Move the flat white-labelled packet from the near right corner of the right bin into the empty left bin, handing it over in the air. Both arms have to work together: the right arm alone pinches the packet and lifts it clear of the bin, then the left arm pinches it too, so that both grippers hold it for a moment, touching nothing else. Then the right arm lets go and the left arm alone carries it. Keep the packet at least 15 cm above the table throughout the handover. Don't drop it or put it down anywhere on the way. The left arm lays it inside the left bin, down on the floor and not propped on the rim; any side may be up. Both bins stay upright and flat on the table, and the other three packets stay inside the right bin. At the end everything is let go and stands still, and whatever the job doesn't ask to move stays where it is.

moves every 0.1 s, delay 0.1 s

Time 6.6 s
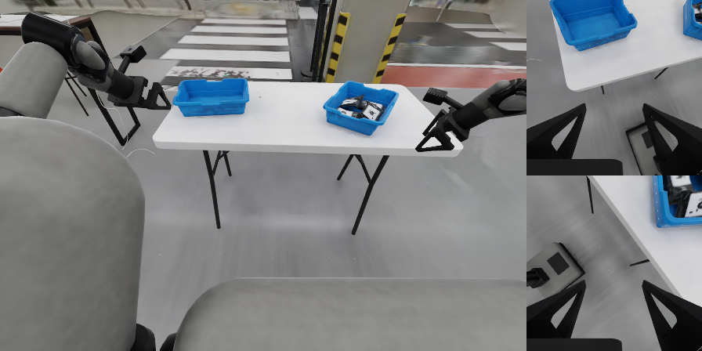C546 R611597376464588530563499578089e610530276 L423578393531576557593488465089e414551286

B518494503
B518494502
B518494502
B518494502
B518494502
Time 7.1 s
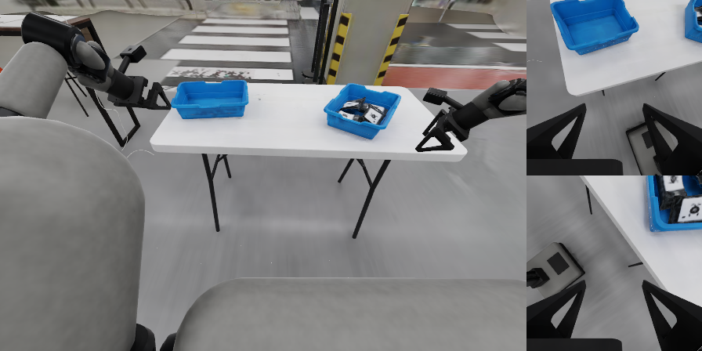C546 R613593374464588530563499578089e612527274 L425575391531576557593488465089e417548284

B518494502
B519494502
B519494502
B519494502
B518493503
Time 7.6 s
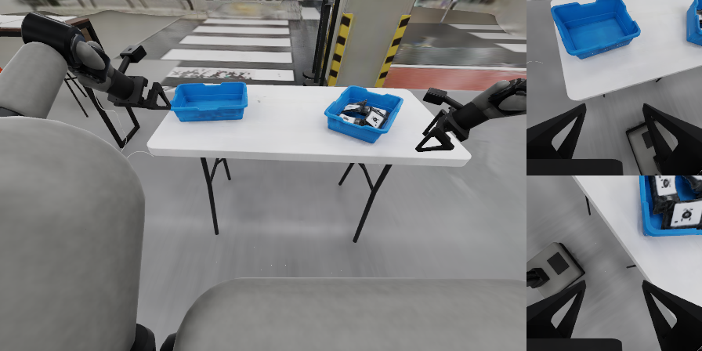C546 R614594376464588529562499579089e615527275 L426575390530576558593488466089e419548282

B518493503
B518493502
B518494502
B518494502
B518494502
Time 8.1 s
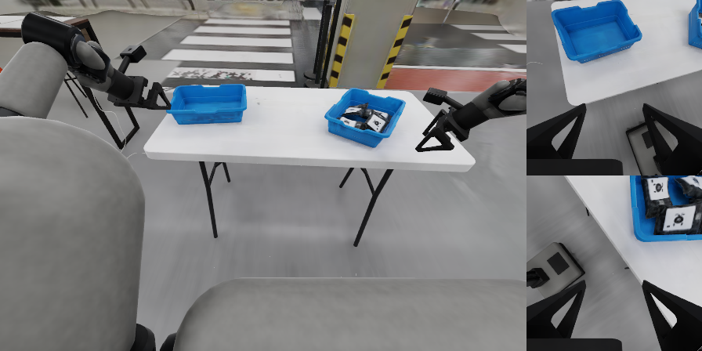C546 R616594374464588530563499577089e614527274 L427575393532576557593488464089e419548285

B518494502
B518494502
B518494502
B518494502
B518494503
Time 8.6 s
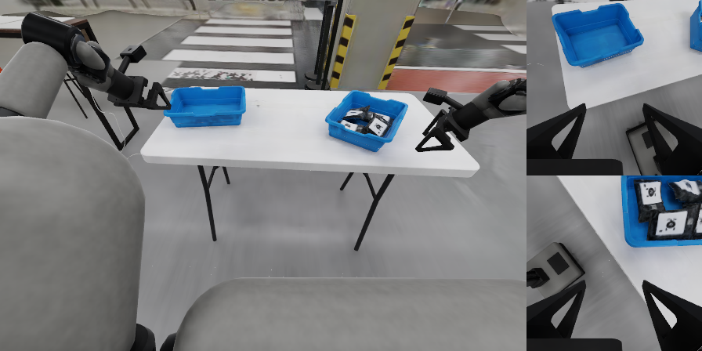C546 R617595377464588529562499578089e617528277 L429576392531576558593488466089e422549284

B518494503
B518494502
B518494502
B518494502
B518494502
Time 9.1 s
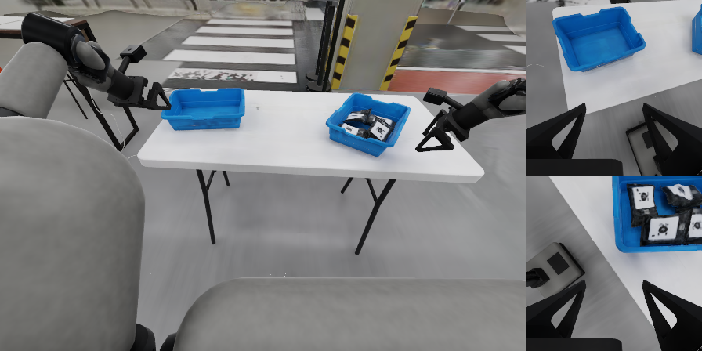C546 R613593376464588529562499579089e614526276 L425574391530576558593488466089e418547283

B518494502
B518494502
B518494502
B518494502
B518494503
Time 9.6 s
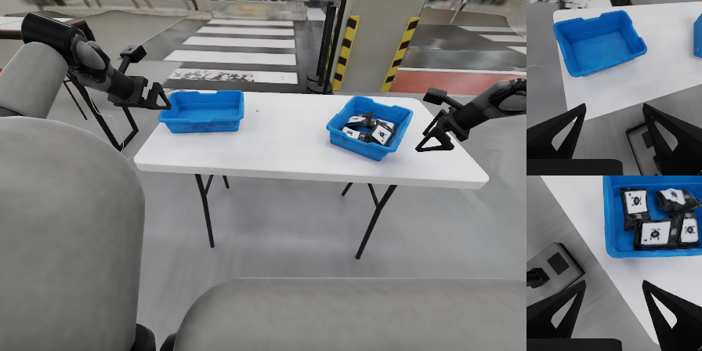C546 R618592376463588529561499579089e618526276 L429574389530576558594488467089e423547281

B518493503
B518493502
B518493502
B518494502
B518494502
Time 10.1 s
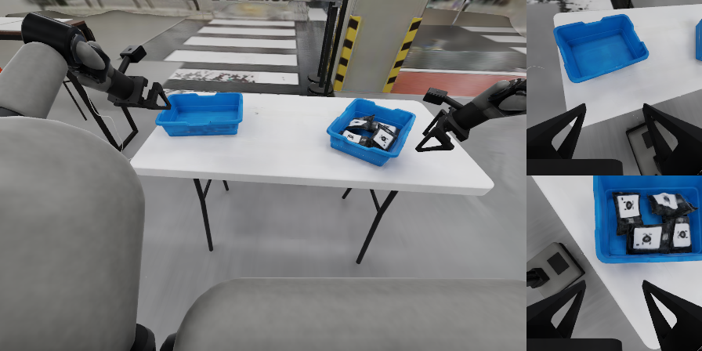C546 R615594371464588529562499578089e614527271 L426575386531576558593488466089e419548279

B518494502
B518494502
B518494502
B518494502
B518494503
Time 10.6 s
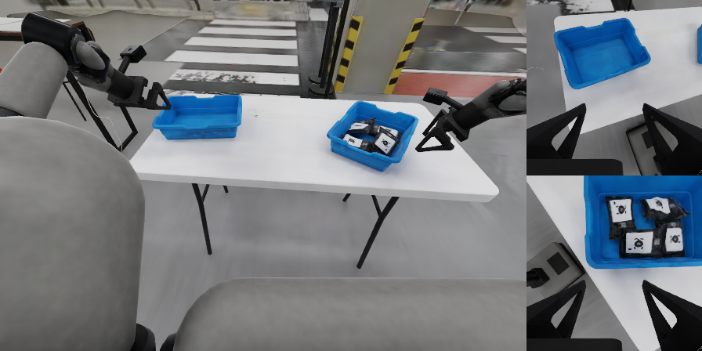C546 R613592378464588529562499579089e613526278 L424573393530576558593488466089e417547285

B518494502
B518494502
B518494502
B518494502
B518494502
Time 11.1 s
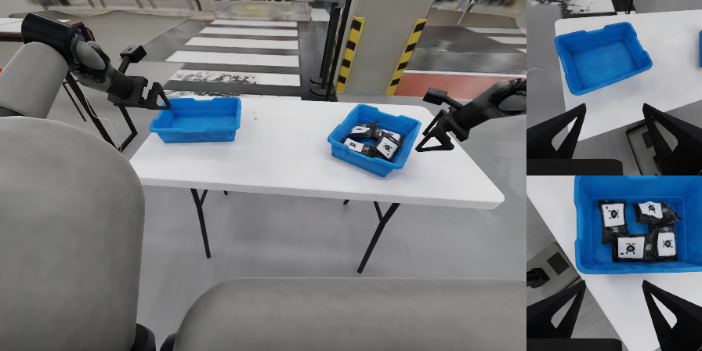C546 R616594375464588529562499579089e616528275 L427575390531576558593488466089e420549282

B518494503
B518494503
B518494502
B518494502
B518493502
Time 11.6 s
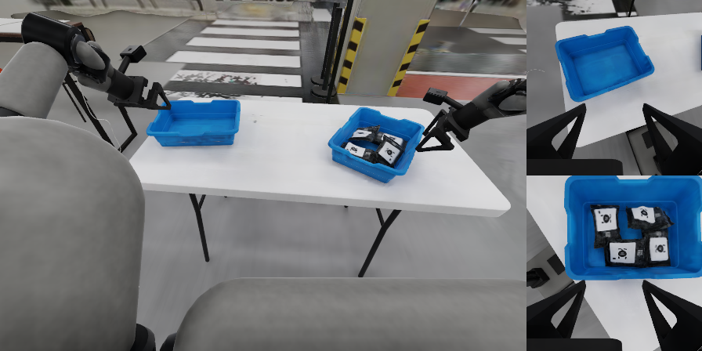C546 R615593376464588530562499578089e614526276 L426574392531576557593488465089e419547284

B518493502
B518493502
B518494502
B518494502
B518494502
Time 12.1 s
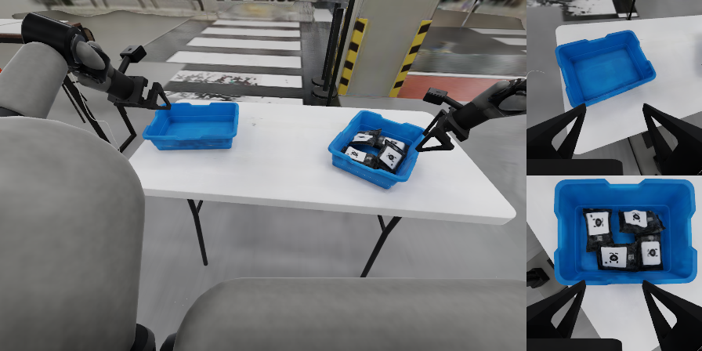C546 R612591371464588530563499578089e611524271 L424572388531576557593488465089e416545280

B518494502
B518494503
B518494503
B518494502
B518494502
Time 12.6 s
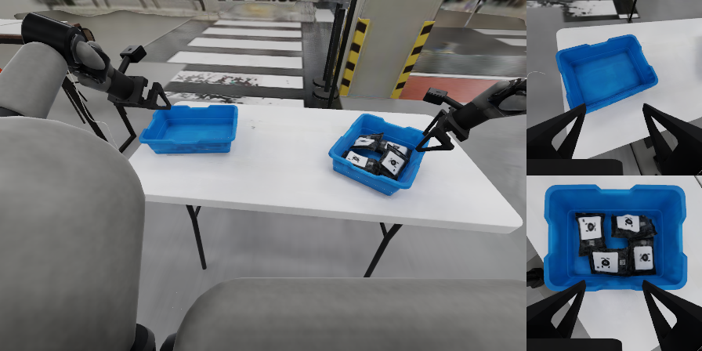C546 R614597376464588529562499579089e614530276 L425578391531576558593488466089e419551283

B518494502
B518494502
B518494502
B519494502
B519494502
